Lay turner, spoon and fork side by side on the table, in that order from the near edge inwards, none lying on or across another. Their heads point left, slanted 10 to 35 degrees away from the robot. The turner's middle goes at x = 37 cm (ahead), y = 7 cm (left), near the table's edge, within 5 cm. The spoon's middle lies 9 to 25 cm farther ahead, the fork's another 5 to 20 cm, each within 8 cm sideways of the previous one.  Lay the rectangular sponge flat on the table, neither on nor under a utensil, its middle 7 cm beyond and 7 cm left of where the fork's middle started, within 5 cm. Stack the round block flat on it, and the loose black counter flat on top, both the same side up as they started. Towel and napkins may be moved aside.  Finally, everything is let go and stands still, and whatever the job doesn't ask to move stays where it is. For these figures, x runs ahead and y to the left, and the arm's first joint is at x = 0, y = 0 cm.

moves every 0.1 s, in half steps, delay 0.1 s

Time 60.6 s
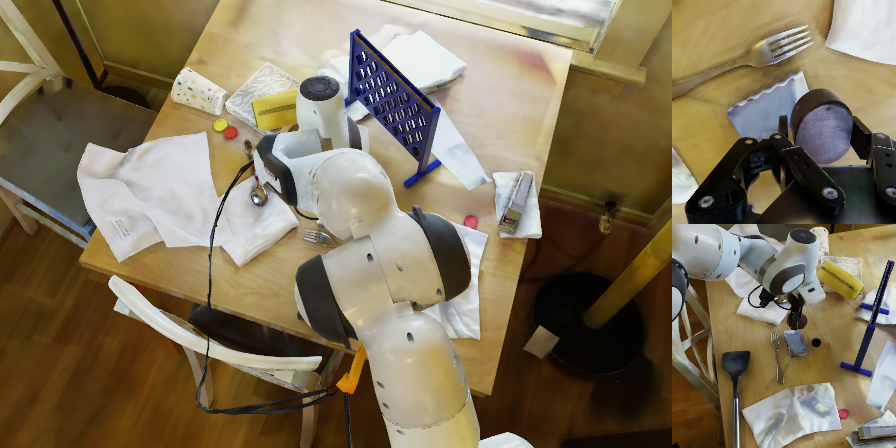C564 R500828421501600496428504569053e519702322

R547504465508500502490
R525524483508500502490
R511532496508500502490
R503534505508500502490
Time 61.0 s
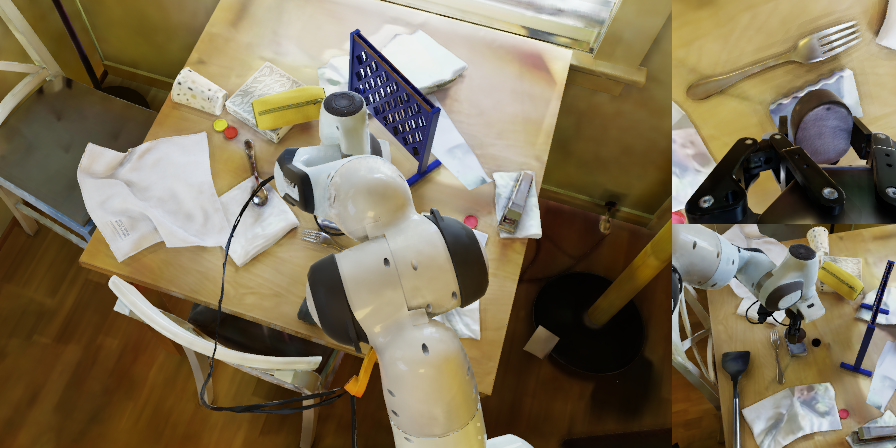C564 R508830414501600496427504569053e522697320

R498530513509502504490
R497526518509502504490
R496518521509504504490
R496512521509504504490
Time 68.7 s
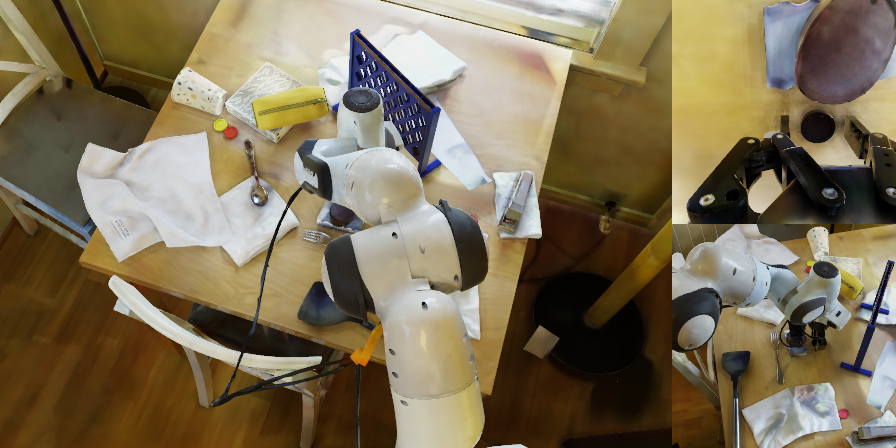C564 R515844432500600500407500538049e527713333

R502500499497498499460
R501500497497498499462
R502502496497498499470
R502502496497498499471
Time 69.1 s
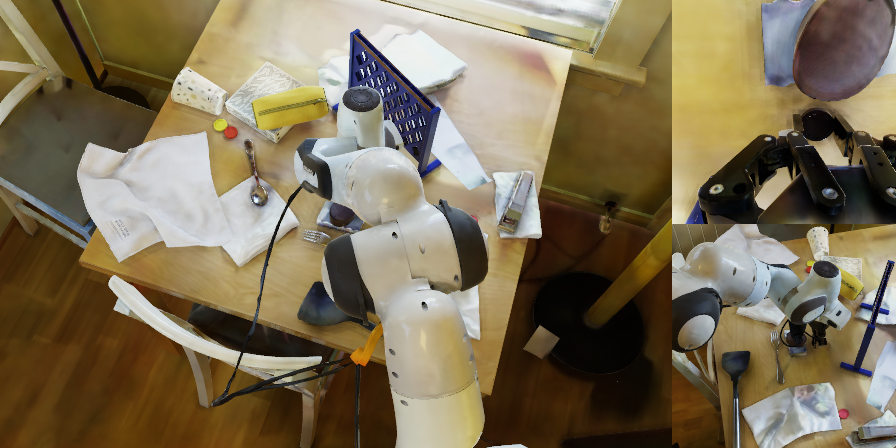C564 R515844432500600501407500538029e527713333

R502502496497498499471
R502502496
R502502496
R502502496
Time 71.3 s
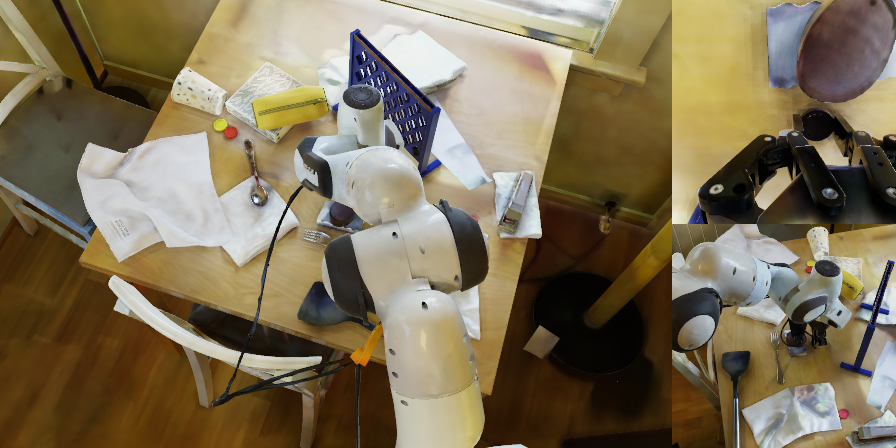C564 R516843431500600499407501537029e527712332

R492380486
R487392470
R478426443
R471454424
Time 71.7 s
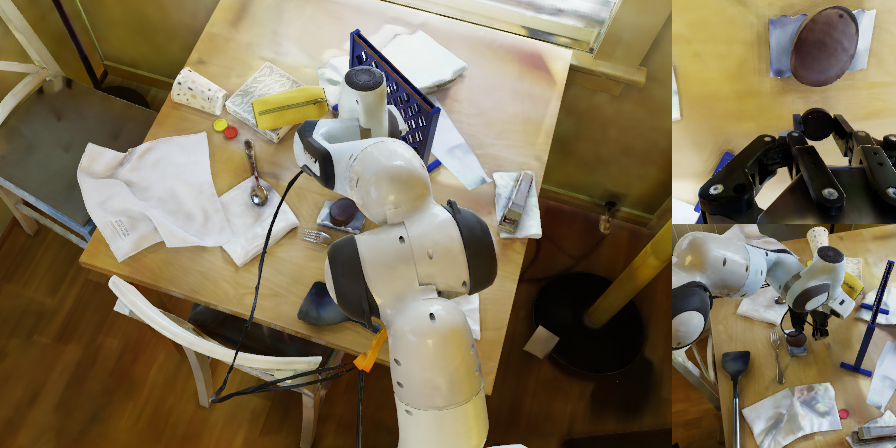C564 R514829430499600498407499537029e527705328

R471474420
R473482428507502496490
R481490449510504497490
R488494465510504497490
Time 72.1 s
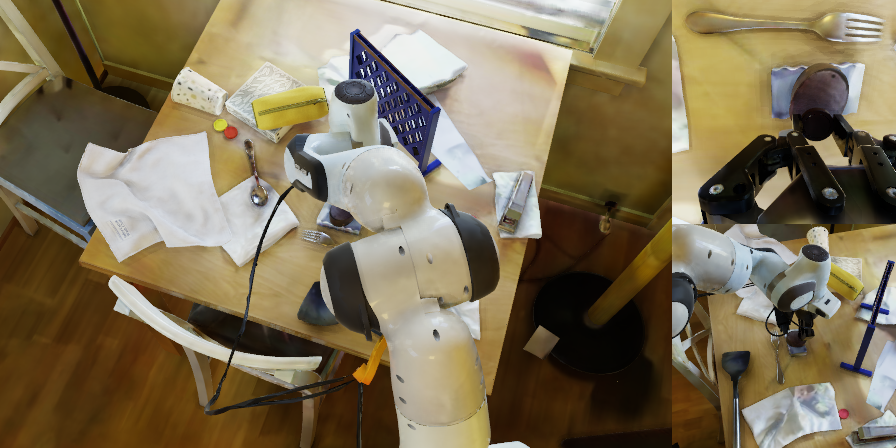C564 R510830419499600496407500536029e526700323

R495496484510504497490
R498496497510504497490
R499492505510504497490
R498492508510504497490
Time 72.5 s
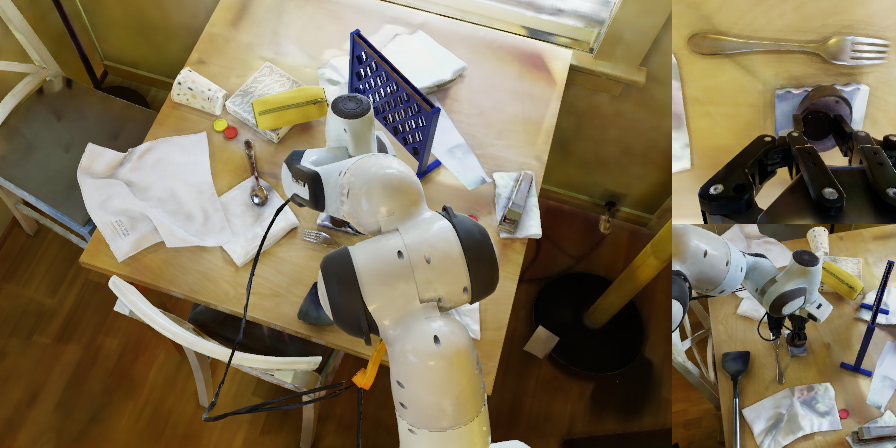C564 R510832415499600496407501535029e526698322

R496490509508504498490
R496490509508504498490
R496490509508504498490
R496490509508504498490
R496490509508504498490
R496490509508504498490
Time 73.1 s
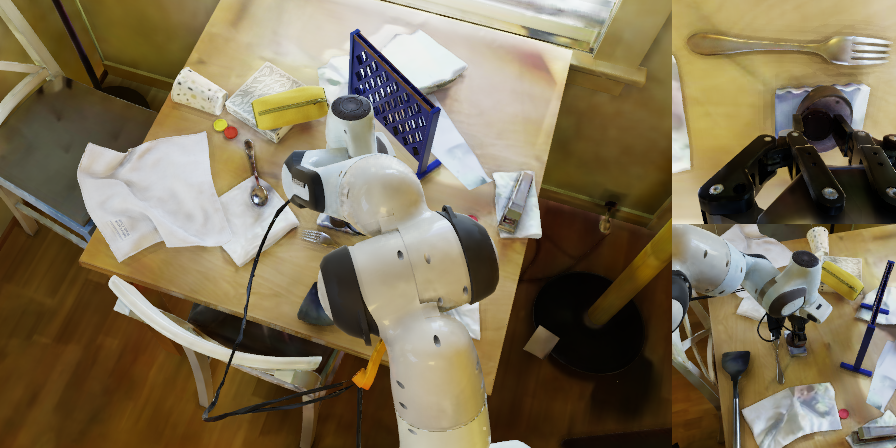C564 R510833415499600496407501536029e526698322

R497490507508502498490
R496490505506502499490
R498490504
R498490501
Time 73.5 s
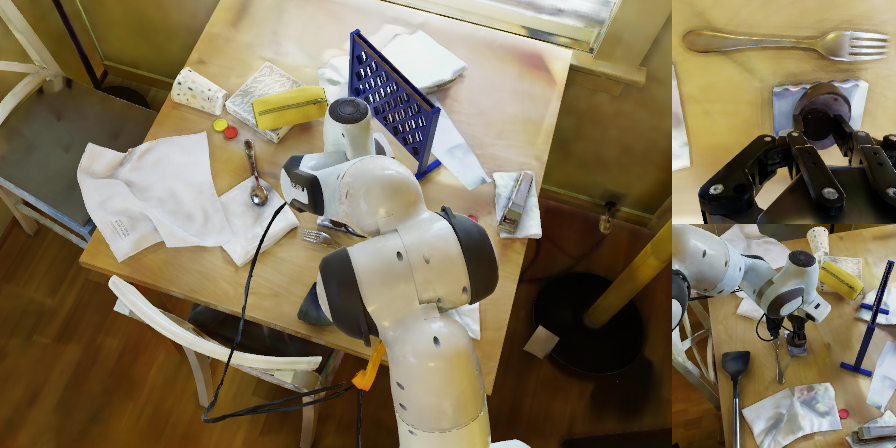C564 R509832416500600499407500537029e525698321

R501492502
R503494501
R503496501
hold
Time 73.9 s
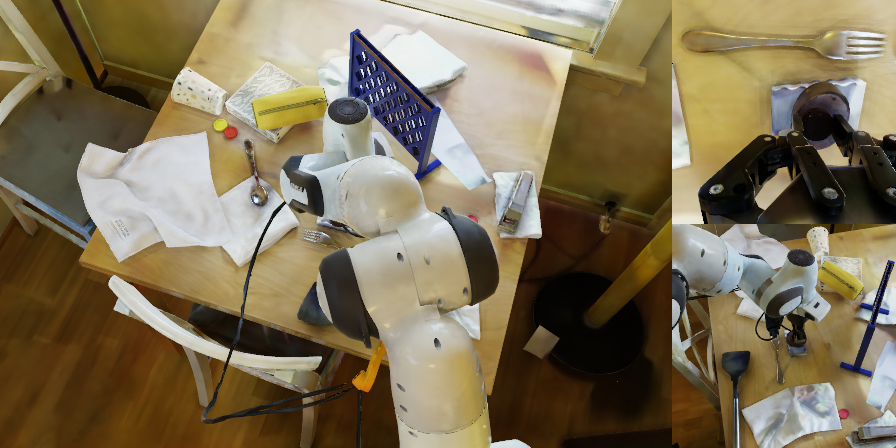C564 R509831416500600500407500537029e525697321

hold
hold
hold
R500500500500500500514
R500500500500500500513
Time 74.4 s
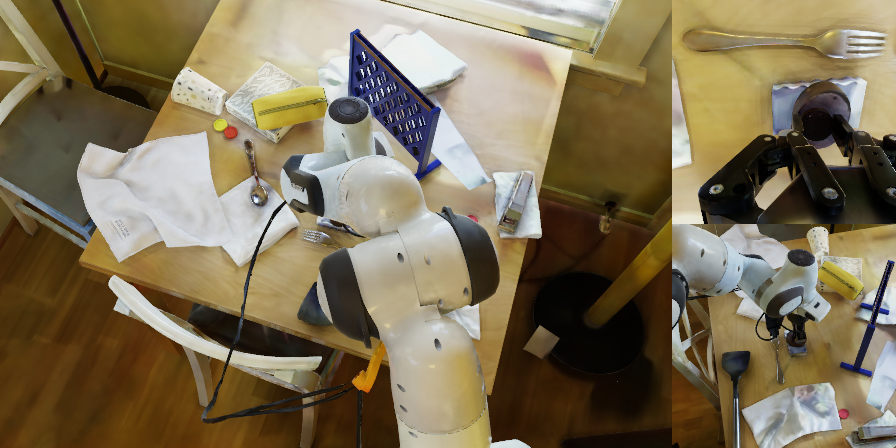C564 R509831416500600500407500537029e526697321

R499500498500500500513
R499500498500500500506
hold
hold
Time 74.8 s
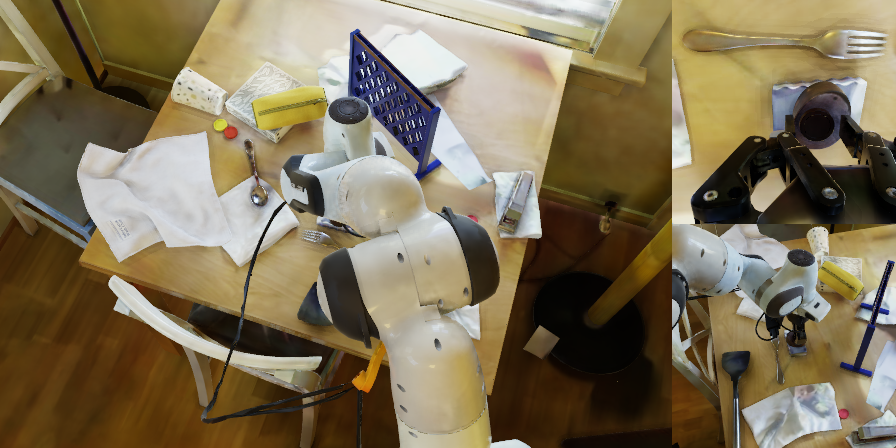C564 R509831416500600500407500537042e526696320

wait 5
R501478502
R501454502
R493444504500496500500
R486444504500492500500
R457462514500484500500
R433480528500478500500
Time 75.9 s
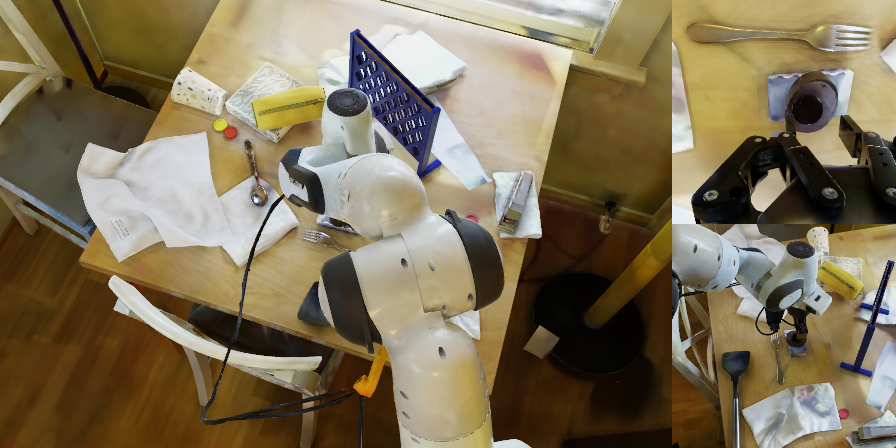C564 R508824418500600503407499536042e526694318

R395496551503466501500
R367506573505456501500
R347514592507452500500
R342522602507450500500
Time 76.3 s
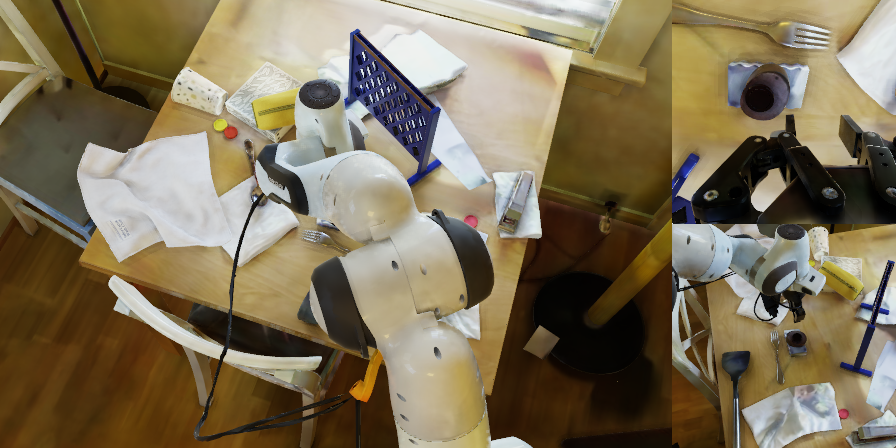C564 R491820424499600508402497519042e521697320

R349526602507450500500
R358526601507452500500
R381528593505458501500
R399528584505464501500
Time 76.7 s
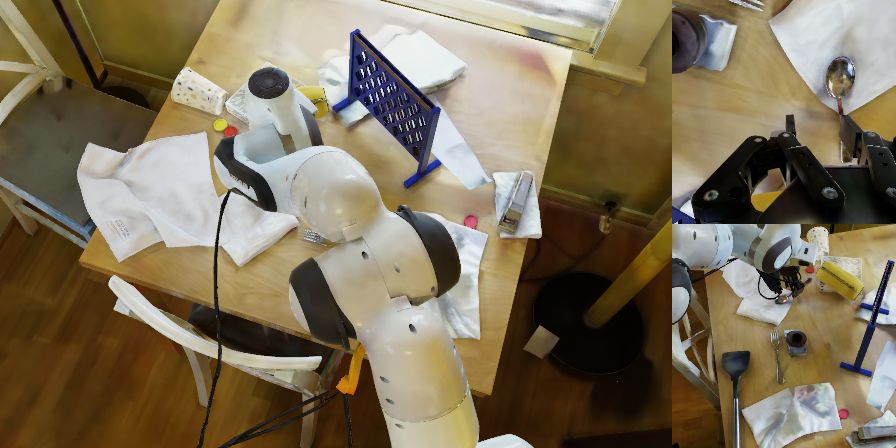C564 R471820434497599513400497499042e516707325

R426542568503468501500
R446556553503470501500
R467564538501474502500
R481568527501478502500
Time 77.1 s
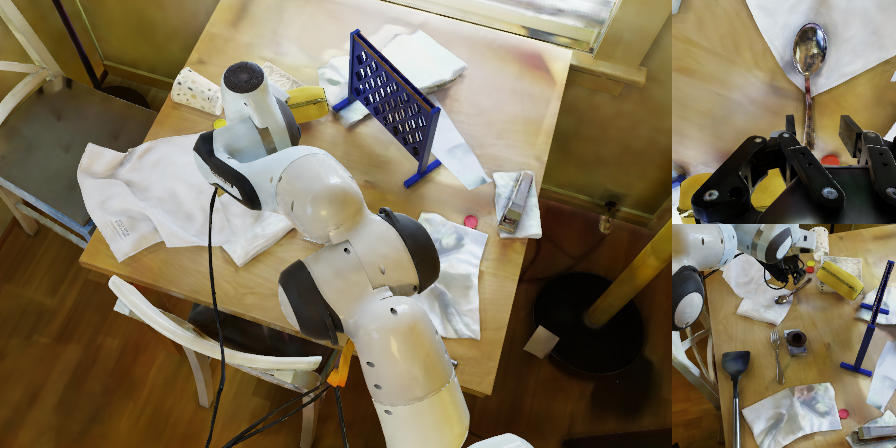C564 R460823442495599516401497484042e512717329

R490550522501484502500
R493534520501490502500
R495520519499492503500
R494512517500494504500
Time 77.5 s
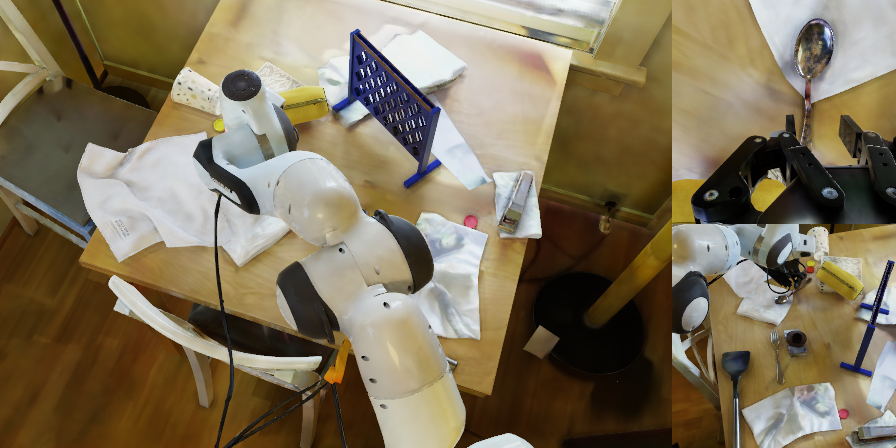C564 R459829443495599516402499478042e511723331

R495512515499494505500
R496514512498496504500
R499514510
R500512507
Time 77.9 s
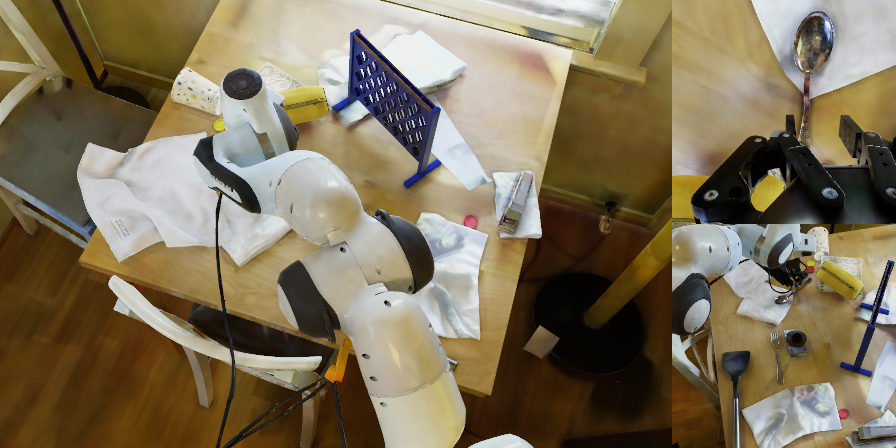C564 R458829444494598516403498477042e511724332

R499508503
hold
R497498495
R499494494
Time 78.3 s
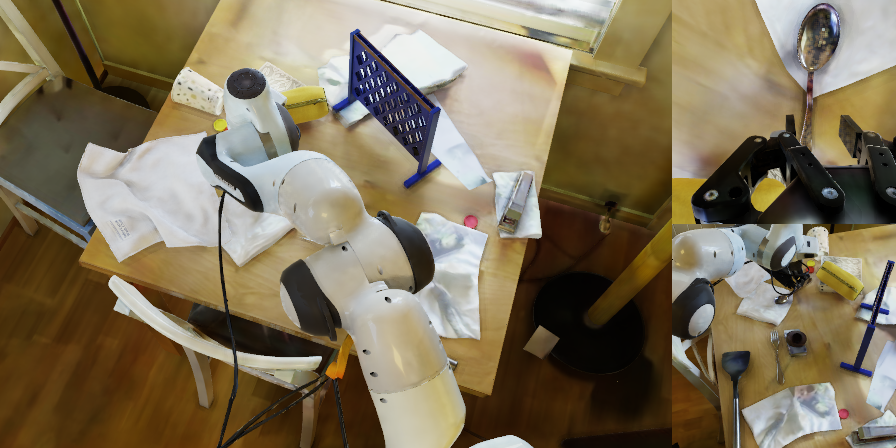C564 R458831445493598516403497476042e511726333

R500496496
R501498495
R502498496
R502498496
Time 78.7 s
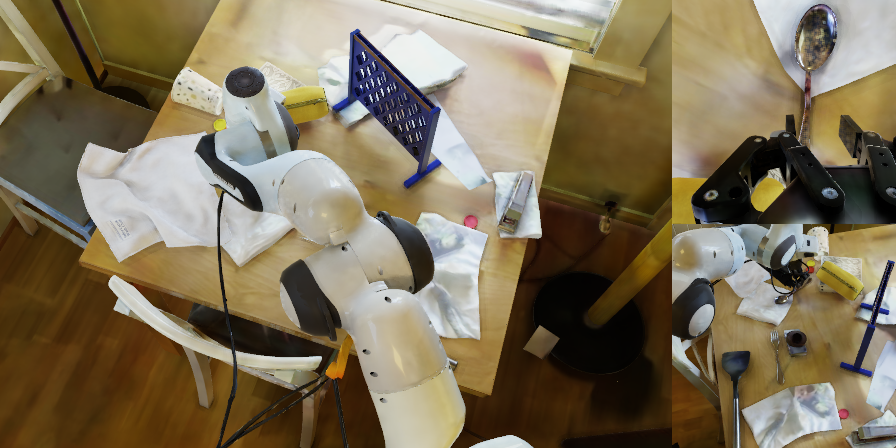C564 R458831445493599515403497476042e511727333

R502498496
R502498496
R502498496
R501520502503502501500
R501540506
R499558510
R496568516
R493562523507502503500
R491552528507502503500
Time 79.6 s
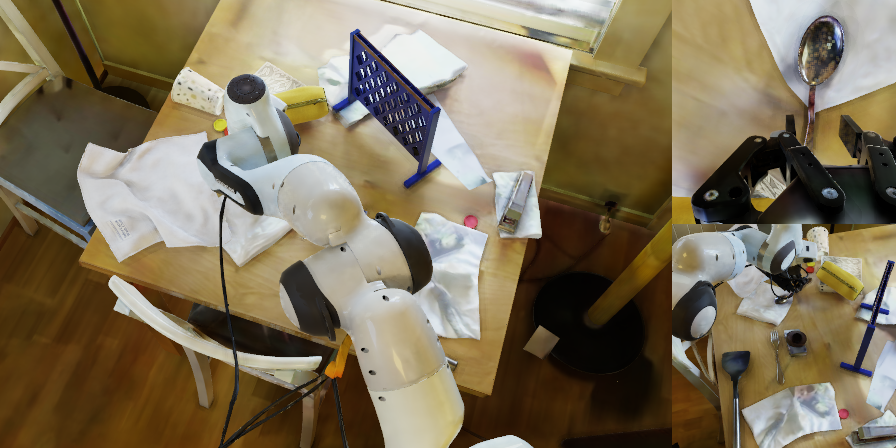C564 R459837444493599514403497476042e511729334

R491538528507502503500
R491528528507502503500
R493518527507502503500
R494512525507502503500
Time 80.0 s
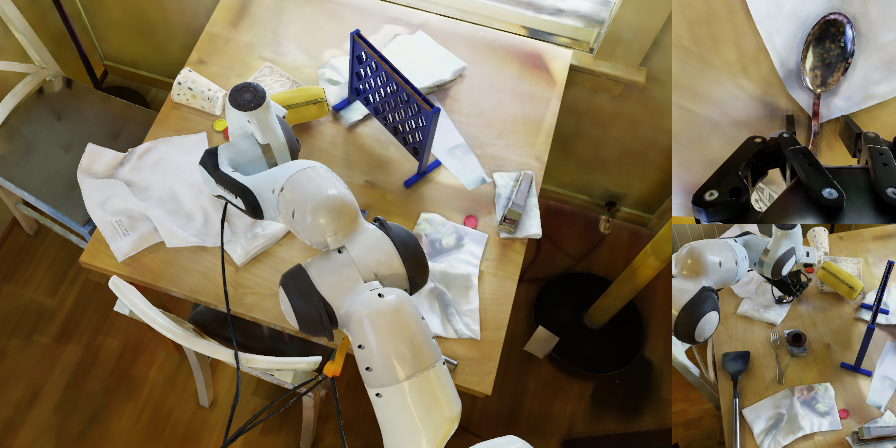C564 R458843444493599514403497476042e511734335

R495508522507502503500
R495506519507502503500
R497506518507502503500
R497508518507502503500
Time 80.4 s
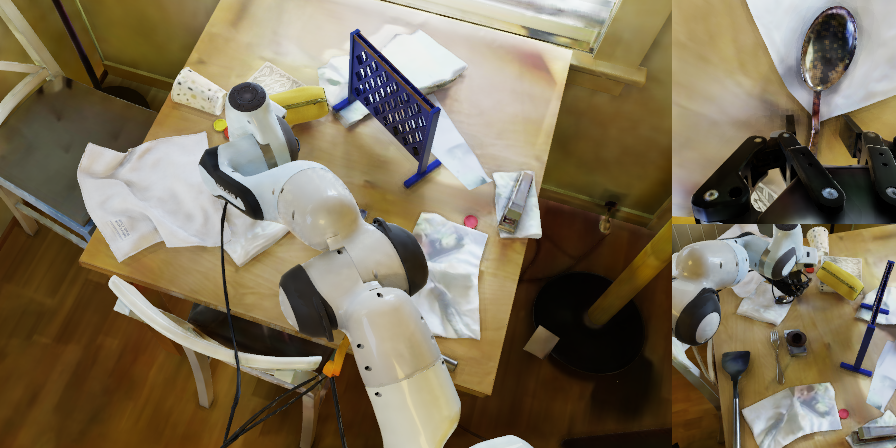C564 R458843445493599515403497476042e510736335

R498508515
R497506511
R497504507
hold
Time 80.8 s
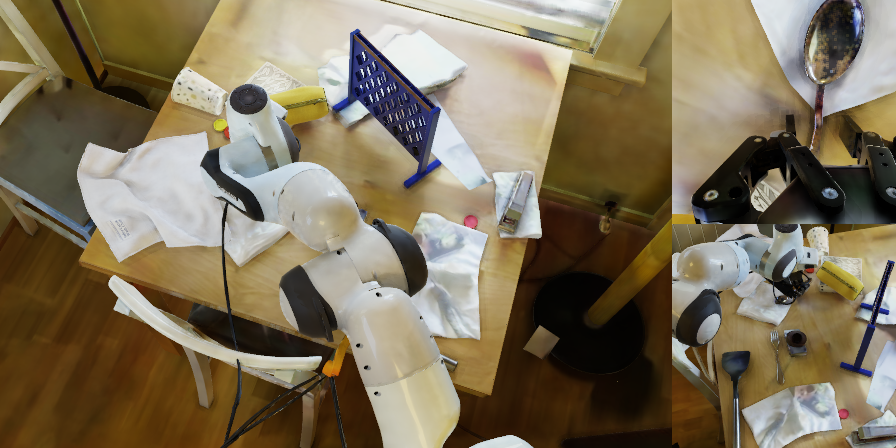C564 R458844447492598517403497476042e510737335

hold
hold
R501500497499502498460
R501500497499500498460
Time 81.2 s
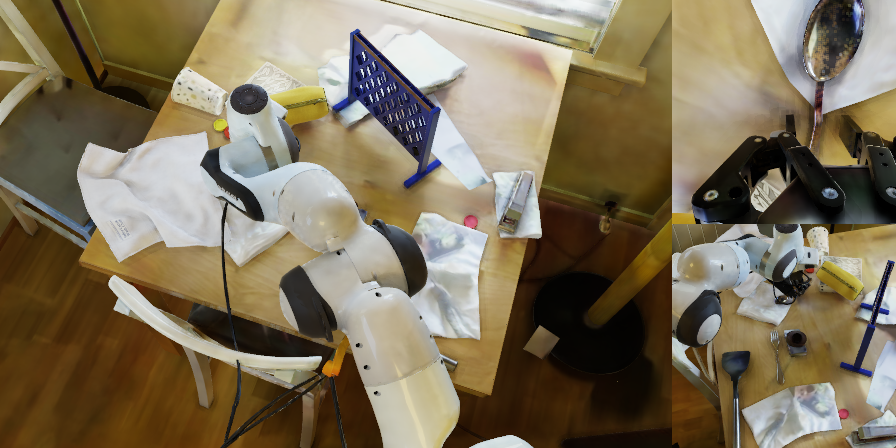C564 R458844448492598517403496476038e510737335

R501502497499500498462
R500502496497500499471
R499504494497500499479
R499504494497500499488
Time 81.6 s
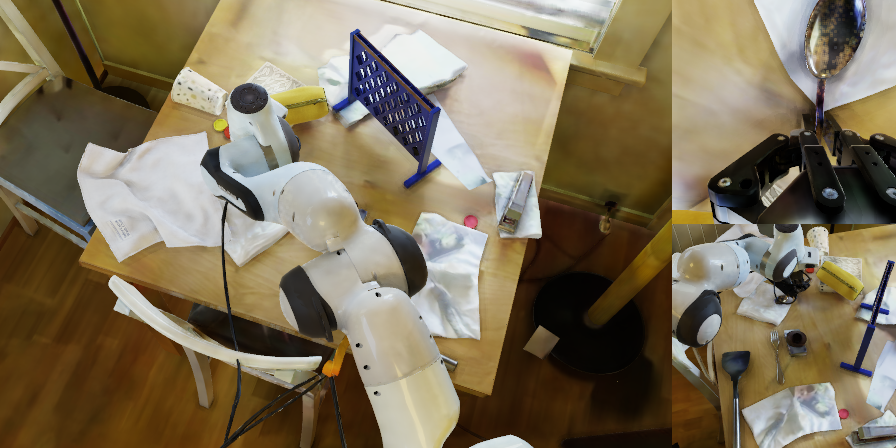C564 R458843448492598518403496477012e510737335

R499504494497500499489
R499504494497500499489
R499504494497500499489
R499504494
R500504493
R501504495
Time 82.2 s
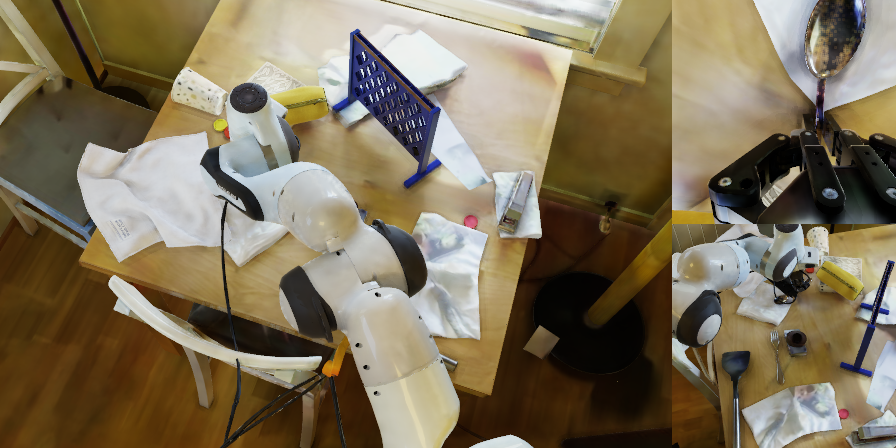C564 R458843448492598517403496477011e510737335

R501504495
R501504495
R501504495
R501504495
R501504495
R501504495
R500502496
R500502496
R501502497
R501502497
R501502497
R501502497
R501502497
R501502497
R501470497
R501438497
R507398491500524500490
R513358490503546501490
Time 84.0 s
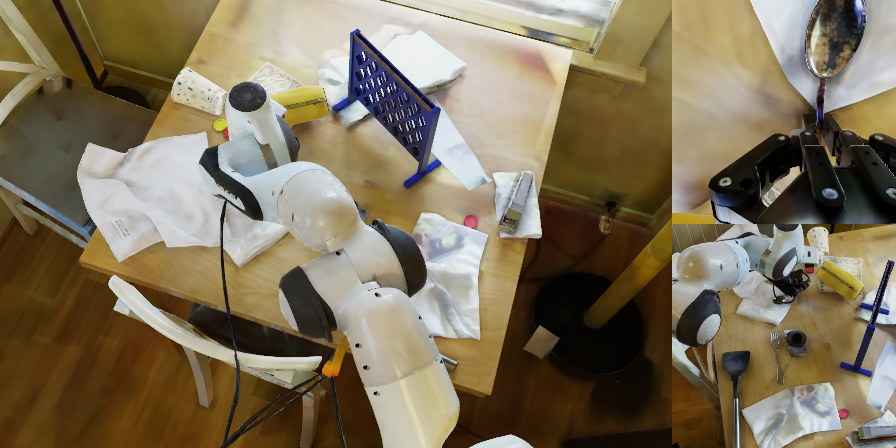C564 R457842447493599515402496479011e510735334

R531346474504566500490
R548350455503574498490
R573382424503580498490
R595410401502582499490
